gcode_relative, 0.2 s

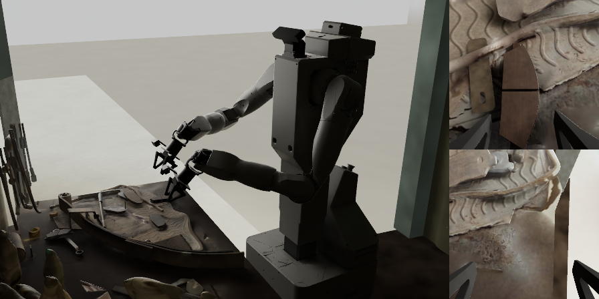R 633 -247 73, 68 6 -73, -2 -100 -10, 89. L 657 -78 14, 66 -15 -74, -22 -98 0, 57. Base. Camera 1299 1599 876, -45 -83 -34, -88 48 0

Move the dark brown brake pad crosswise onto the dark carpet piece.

T2 G91 G1 X0.5 Y0.3 Z0.1 A-0.2 B-0.1 C0.0 S14.8
